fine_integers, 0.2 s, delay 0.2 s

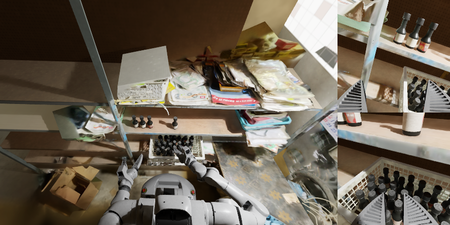R 485 -53 -85, 74 40 -54, 48 -88 1, 34. L 356 261 5, 93 0 -37, 12 -95 30, 118. Camera -80 31 1075, 62 -1 -79, 2 -100 3
48522,-5285,-8474,-24920,-6434,-13713,3400,35622,26086,461,24258,4038,16384,11844

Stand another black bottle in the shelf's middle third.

48023,-3996,-12109,-25802,-4808,-13831,3464,35622,26086,461,24258,4038,16384,11906
